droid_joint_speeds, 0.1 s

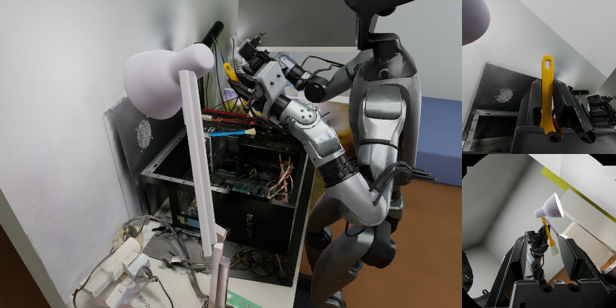R joints -61 -17 -23 17 75 79 44, 313 -9 428, 11 90 42, 59 28 -76, 39. L joints -9 51 27 -49 -94 17 22, 292 167 447, 92 -29 28, -38 -82 42, 13. Camera 83 745 679, 29 -77 -57, -94 -35 0

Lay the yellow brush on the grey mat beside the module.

[0.00, 0.00, 0.00, 0.00, 0.00, 0.00, 0.00, 0.51, 0.07, -0.02, -0.14, 0.45, 0.38, 0.00, -0.25, 1.00]
